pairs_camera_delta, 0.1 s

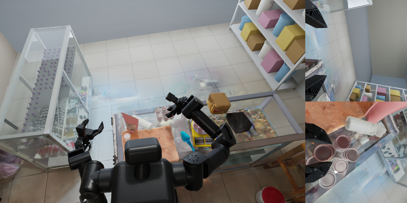R 115 86 1399, -45 31 84, 40 -77 50, 43. L -406 131 1346, 20 -64 74, 98 17 -12, 103. Camera 1328, -1 -55 -84

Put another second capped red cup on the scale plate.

R: position x=+44 y=+1 z=-7 rotation rx=+0.1 ry=+2.1 rz=+2.9 grip=-4
